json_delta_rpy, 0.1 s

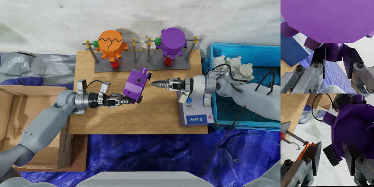R 421 -48 390, 8 99 -12, -52 15 84, 34. L 348 36 395, -3 -99 12, -53 12 84, 23. Camera 143 1 1184, 28 1 -96, 0 -100 -2

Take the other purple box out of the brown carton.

{"right": {"position": {"x": 0.6, "y": 10.0, "z": -1.6}, "grip": 0.33}, "left": {"grip": 0.00}}
